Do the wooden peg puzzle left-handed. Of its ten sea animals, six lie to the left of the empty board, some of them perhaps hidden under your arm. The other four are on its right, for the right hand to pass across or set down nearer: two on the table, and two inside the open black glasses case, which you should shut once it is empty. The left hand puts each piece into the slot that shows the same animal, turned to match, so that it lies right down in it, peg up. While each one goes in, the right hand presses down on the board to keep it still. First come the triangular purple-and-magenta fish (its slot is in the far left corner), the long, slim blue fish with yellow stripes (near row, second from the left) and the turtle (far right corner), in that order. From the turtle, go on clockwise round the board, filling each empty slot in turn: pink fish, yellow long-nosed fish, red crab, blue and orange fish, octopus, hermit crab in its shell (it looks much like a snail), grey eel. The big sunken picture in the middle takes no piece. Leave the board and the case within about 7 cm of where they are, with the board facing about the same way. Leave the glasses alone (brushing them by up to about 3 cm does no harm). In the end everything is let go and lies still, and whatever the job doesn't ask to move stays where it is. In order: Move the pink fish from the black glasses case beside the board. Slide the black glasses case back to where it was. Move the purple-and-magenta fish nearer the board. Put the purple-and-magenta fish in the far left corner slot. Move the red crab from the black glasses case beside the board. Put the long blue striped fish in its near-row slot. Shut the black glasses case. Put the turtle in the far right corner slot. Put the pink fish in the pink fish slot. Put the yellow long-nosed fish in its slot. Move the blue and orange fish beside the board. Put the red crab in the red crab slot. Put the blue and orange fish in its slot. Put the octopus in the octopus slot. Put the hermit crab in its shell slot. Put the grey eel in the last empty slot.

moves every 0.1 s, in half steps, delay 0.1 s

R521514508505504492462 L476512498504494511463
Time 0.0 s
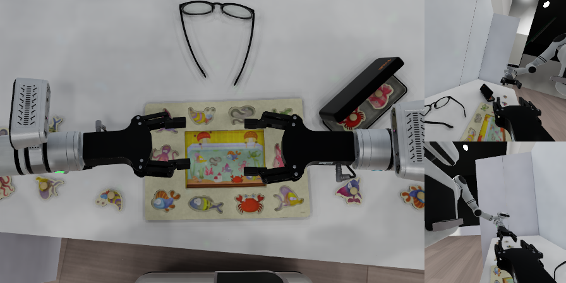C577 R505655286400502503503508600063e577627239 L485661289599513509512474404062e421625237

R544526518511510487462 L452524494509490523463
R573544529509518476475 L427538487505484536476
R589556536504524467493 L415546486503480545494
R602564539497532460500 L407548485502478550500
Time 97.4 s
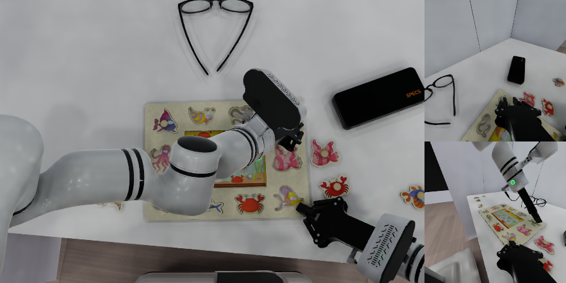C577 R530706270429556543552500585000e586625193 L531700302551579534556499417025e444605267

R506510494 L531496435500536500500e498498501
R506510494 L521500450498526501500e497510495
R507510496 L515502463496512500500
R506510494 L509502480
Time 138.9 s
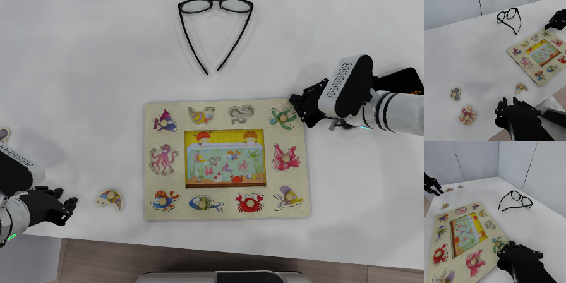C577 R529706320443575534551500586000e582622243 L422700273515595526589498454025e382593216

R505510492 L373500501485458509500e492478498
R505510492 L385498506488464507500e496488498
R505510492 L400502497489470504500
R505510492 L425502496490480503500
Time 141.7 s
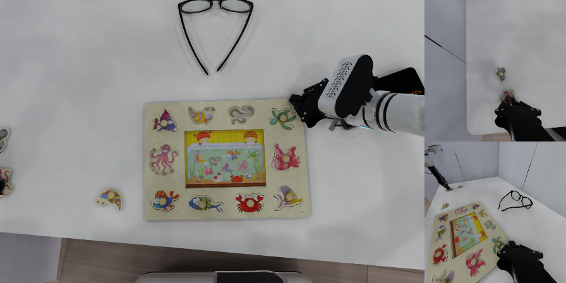C577 R529706320443575534551500586000e582622243 L393708282503599516599499484012e384594225

R505510492
R505510492
R505510492
R505510492
R505510492
R505510492 L507476503500502500490
R505510492 L514452503
R505510492 L548458511503510501490
R505510492 L582476512501516502490
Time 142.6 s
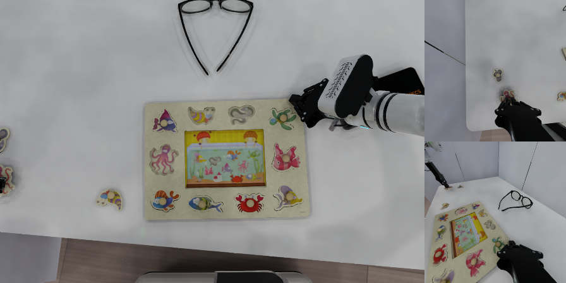C577 R529706320443575534551500586000e582622243 L397702282504599516598499482012e384593227

R505510492 L613490514500522500490
R505510492 L621496519501524502490
R505510492 L624500517500526500490e537550543
R505510492 L625500519500526500490e545552545
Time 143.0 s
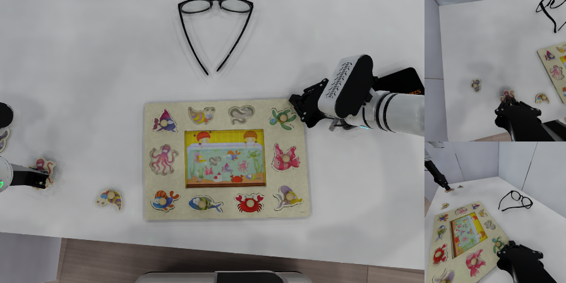C577 R529706320443575534551500586000e582622243 L421701285505599515594500467012e388597235

R505510492 L629500517501524497490
R505510492 L630498518501526497490
R505510492 L626500516500524500490
R505510492 L627500518500522500490
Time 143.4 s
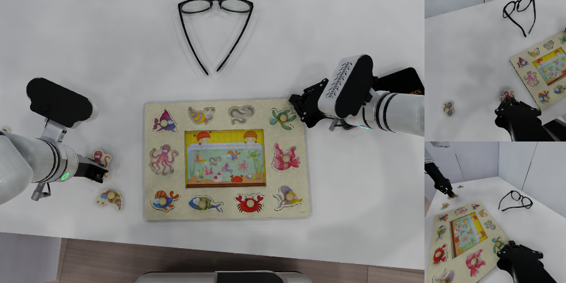C577 R529706320443575534551500586000e582622243 L446701289508599514587499452012e400605245

R505510492 L613504514500520500490e578536544
R505510492 L600508512502518499490e575534532
R505510492 L571518506500510500490
R505510492 L547524505
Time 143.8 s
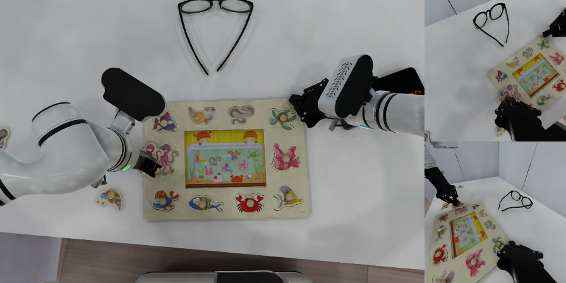C577 R529706320443575534551500586000e582622243 L466703291510599513581499442012e413611254

R505510492 L520516502
R505510492 L510504501
R505510492
R505510492
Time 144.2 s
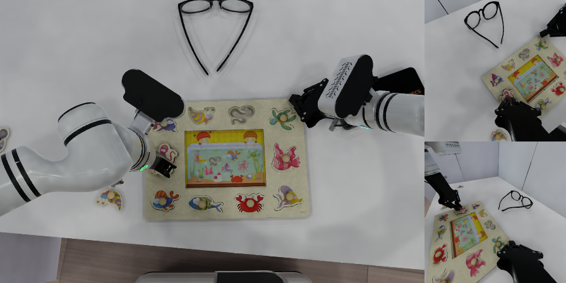C577 R529706320443575534551500586000e582622243 L469705291510599513581500441012e418613255

R505510492
R505510492
R505510492
R505510492
R505510492
R505510492 L498502501505498509490
R505510492 L498506501510496517490
R505510492 L505504497508500514490
R505510492 L505504497505502509490
R505510492
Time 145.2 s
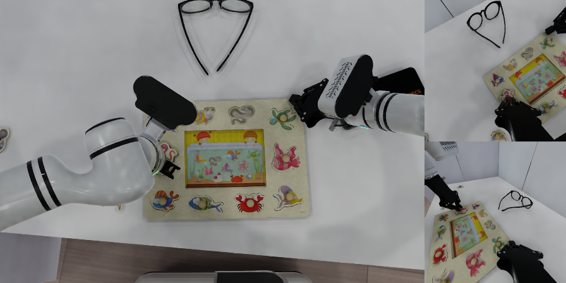C577 R529706320443575534551500586000e582622243 L469706292500598519582511444012e421614256

R505510492 L502504499
R505510492 L502502499
R505510492 L507500496
R505510492 L505500497500500500514
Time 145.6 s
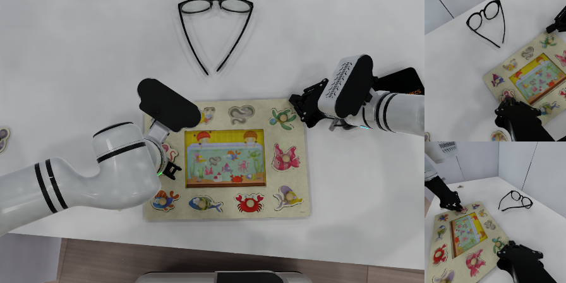C577 R529706320443575534551500586000e582622243 L469706291499598519582511444012e422614256

R505510492 L501502497499502498505
R505510492
R505510492
R505510492
